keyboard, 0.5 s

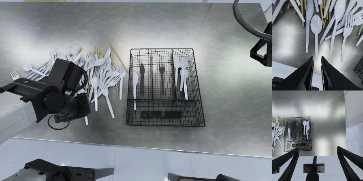R 264 241 189, 3 87 49, 100 1 -7, 98. L -214 503 170, -6 98 21, 96 -1 30, 22. Camera 560, -4 90 43, 100 5 0

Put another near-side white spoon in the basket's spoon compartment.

L> a1 f14
